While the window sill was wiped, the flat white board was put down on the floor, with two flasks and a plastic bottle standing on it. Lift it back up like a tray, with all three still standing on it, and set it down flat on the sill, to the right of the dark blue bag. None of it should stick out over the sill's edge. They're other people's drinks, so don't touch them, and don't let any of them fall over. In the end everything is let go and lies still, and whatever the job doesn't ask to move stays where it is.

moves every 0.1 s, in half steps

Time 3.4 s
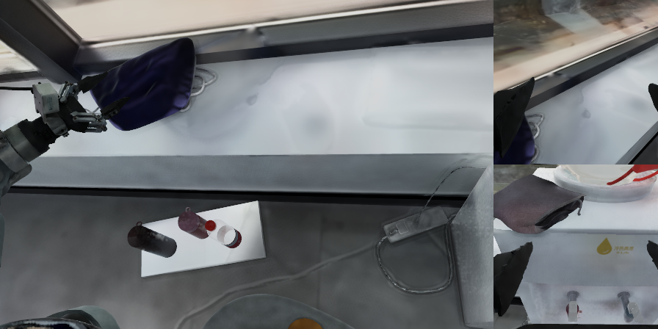C561 R581595241506526596600498494092e513605111 L390634362570528566568500427092e315642229

R497506497 L497506499
R494510496 L492510497499500503500
R484532487499498498500 L479532492498502505500e494464476
R472552481 L465546489498502510500e493454468
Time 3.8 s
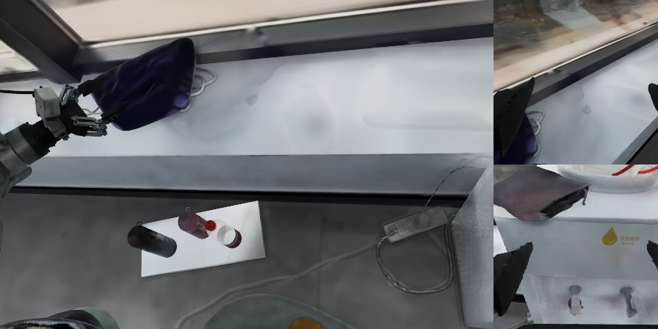C561 R579599239506527596600497495092e510607111 L388637361570530565567502426092e315639227

R467562479500496500500 L455558487496500511500
R465562480502494499500 L457556486497502512500
R470558480 L460554487496502511500
R468558481499496498500 L460552487496502511500e499472478
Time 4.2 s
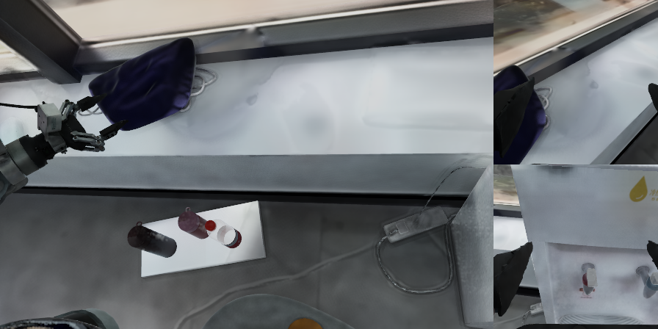C561 R573612235503527596600496498092e501613109 L380648358569537563566506425092e315635222

R466560482 L457558486496502511500e500472480
R467558484499496498500e462534497 L457556486497502512500
R468560486501494497500e465536500 L457556486497502512500
R466560486502494499500 L457556486497502512500
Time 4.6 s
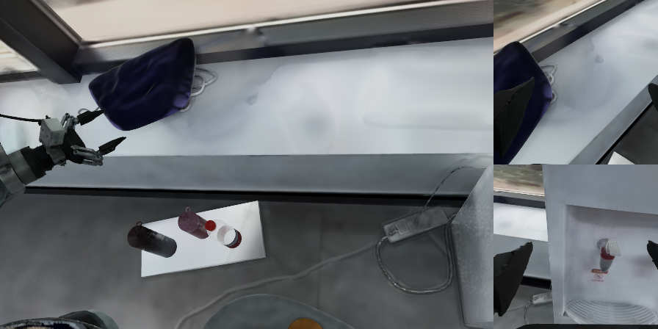C561 R566624232500527596600493501092e493618108 L371659355567544561563510423092e315631219

R468560486500494500500 L458554488497502512500
R468560487499494498500 L460554487497502512500
R467562490501494497500 L459556485497504512500
R468560492501494497500 L458554483497504512500
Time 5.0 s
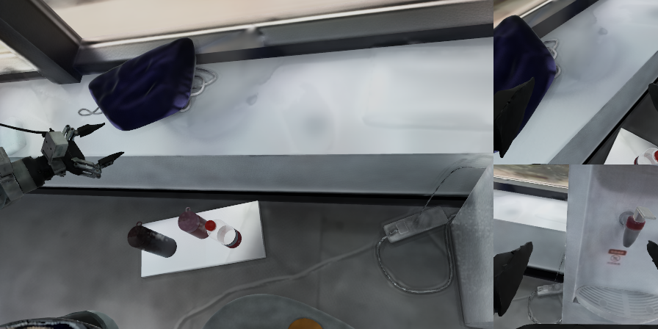C561 R560637229497528596599491506092e486623109 L364670352564551558560515421092e315629218

R469560494500494500500 L457554486497504514500
R467562494499492498500 L459554485496504515500
R467560494501492497500 L459554485495504513500
R469560498501494497500 L461552486497504514500
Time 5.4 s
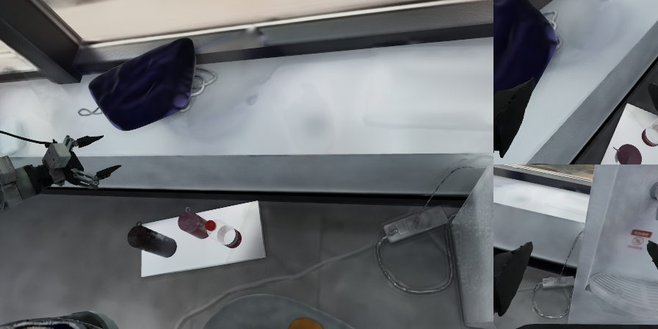C561 R554650227493529595599489511092e482626110 L355680349560558555555519419092e315627218

R468562501501494497500 L459556485496504515500
R466560502502492499500 L462552483496506515500
R467560503500492500500e496498500 L461552484497506514500
R469562504499492498500e500494500 L459552485497506514500
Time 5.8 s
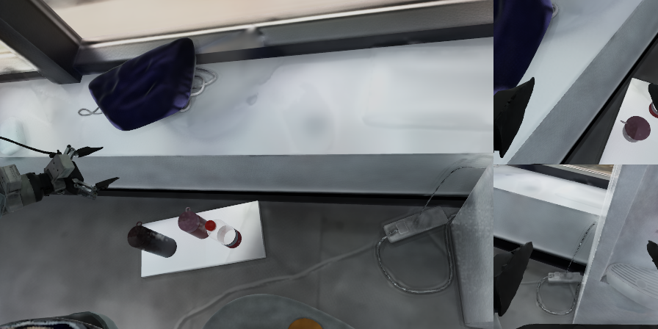C561 R547662228488529595598487516092e480629110 L347690346555565552550524417092e314625219

R468562503499492498500 L459552485496506515500
R468560507501494497500 L460550487497506514500
R470562511501494497500 L458552488497508514500
R471558513499494498500e510502498 L456552488497506514500
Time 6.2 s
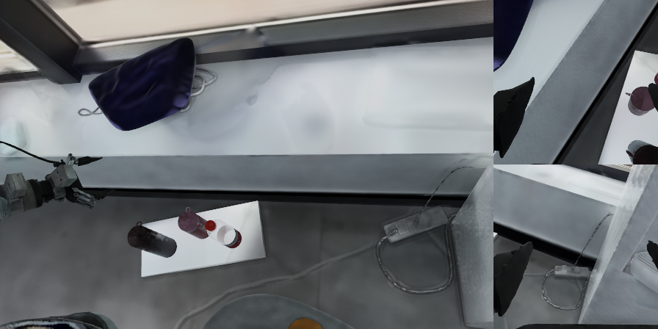C561 R541675229484530594596484522092e479632111 L339700344551572548542528414092e314624221

R471558514499494498500e518498497 L456550488497506514500
R467564514499492498500 L455552487497508514500
R470560515499492498500 L457550490499508513500
R472556521499492498500 L455548491499508513500
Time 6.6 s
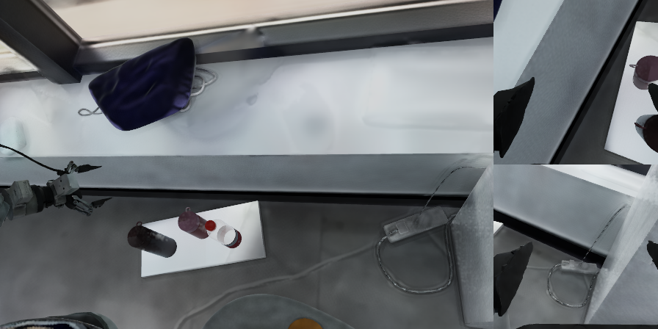C561 R535688232480532592595482527092e482634111 L331710342546577544534531411092e313623225

R471558523499492498500e526518500 L452550490497508514500
R473556523499494498500e528516499 L453548492499508513500
R472558525497494499500 L455548491499508513500
R471560530497492497500 L452550490499508513500
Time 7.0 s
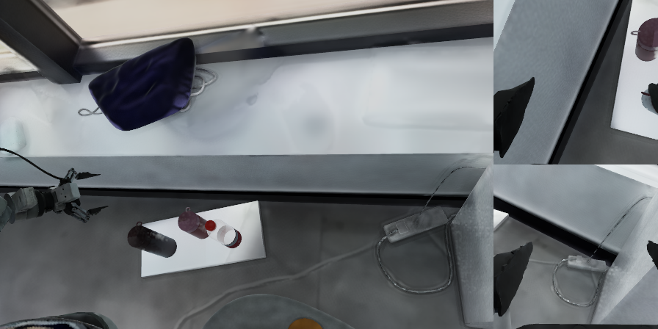C561 R529700237476535591593480532092e487639111 L322720340541581541524534409092e312623229

R473556529497492499500 L456546493498510512500
R477554532496494500500 L453548492497510514500
R477558534495494498500 L451548493500510515500
R476554534495494498500 L457546490499510513500
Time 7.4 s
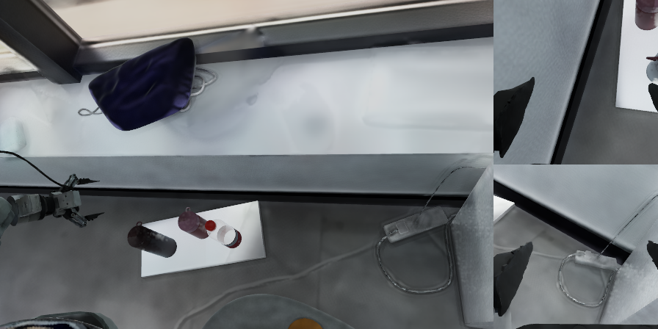C561 R524712243472539588590480537092e491648114 L313729338536585538514535407092e312623235

R478554535495494498500 L454548489498510512500
R478554540495494498500 L456548493499510513500
R480554539494494501500 L454548489497510514500
R478552540494494501500e537542521 L459546489499512513500
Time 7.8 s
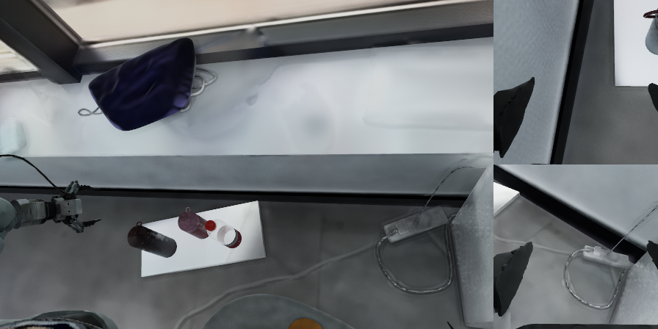C561 R520722250469542585589480542092e495655117 L305738337532588535504535407092e311624240

R478556540493492499500 L455548491499512513500e502516525
R477552538493492499500 L458546488497510514500e502516525
R481552541492494497500 L459544491499512513500
R479554542490494498500 L461546491497514514500
